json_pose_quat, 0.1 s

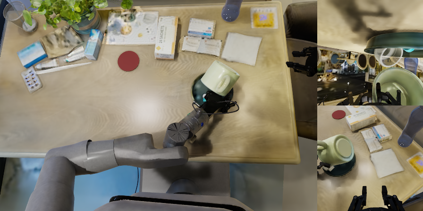R 441 -329 201, 41 62 -67, 83 -55 0, 31. L 374 -147 98, 62 -65 -43, 68 72 -11, 8. Camera 144 -2 865, 24 10 -96, 0 -99 -10
{"right": {"position": [0.441, -0.329, 0.201], "rotation": [0.195, -0.805, -0.430, -0.360], "gripper": 0.031}, "left": {"position": [0.374, -0.147, 0.098], "rotation": [0.475, 0.285, 0.797, -0.239], "gripper": 0.008}}

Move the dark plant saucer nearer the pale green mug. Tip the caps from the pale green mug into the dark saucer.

{"right": {"rotation": [0.194, -0.805, -0.430, -0.360], "gripper": 0.032}, "left": {"position": [0.372, -0.140, 0.111], "rotation": [0.438, 0.266, 0.820, -0.256], "gripper": 0.000}}
